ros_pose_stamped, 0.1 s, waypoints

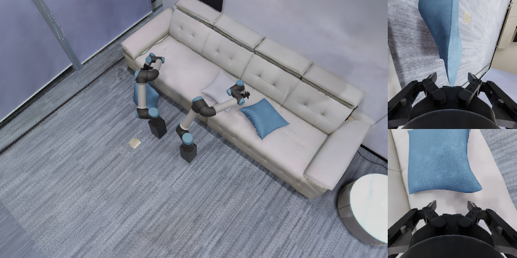R 734 -449 576, 9 -33 -94, -92 33 -21, 85. L 342 815 395, -72 9 -69, -69 -6 72, 85. Camera -813 -1030 2933, 35 30 -89, 64 -76 0
right_pose: {position: {x: 0.7338, y: -0.4493, z: 0.5758}, orientation: {x: 0.556, y: -0.813, z: 0.165, w: 0.057}}
right_gripper: {position: 0.0848}
left_pose: {position: {x: 0.3420, y: 0.8149, z: 0.3949}, orientation: {x: 0.657, y: -0.642, z: -0.314, w: 0.240}}
left_gripper: {position: 0.0849}

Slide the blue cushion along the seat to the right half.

right_pose: {position: {x: 0.7340, y: -0.4504, z: 0.5705}, orientation: {x: 0.555, y: -0.813, z: 0.165, w: 0.055}}
right_gripper: {position: 0.0450}
left_pose: {position: {x: 0.3421, y: 0.8144, z: 0.3950}, orientation: {x: 0.657, y: -0.641, z: -0.315, w: 0.241}}
left_gripper: {position: 0.0850}
